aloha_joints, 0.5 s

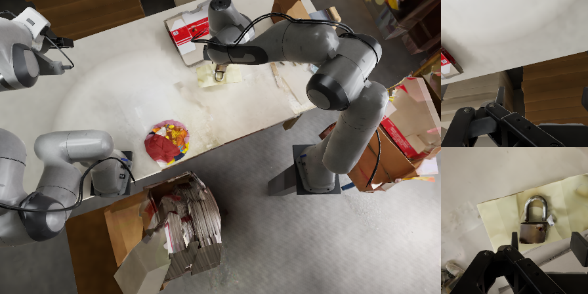R joints 57 17 -11 -112 3 128 51, 421 -37 184, 0 -1 -100, 14 99 -1, 64. L joints 2 -64 9 -160 4 126 4, 350 537 418, 50 1 -86, -2 100 -1, 88. Camera -247 -8 1247, 25 -2 -97, -2 -100 1
[0.036, -1.111, 0.150, -2.784, 0.070, 2.204, 0.074, 1.00, 0.989, 0.296, -0.191, -1.951, 0.049, 2.226, 0.891, 0.73]

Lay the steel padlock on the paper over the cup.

done
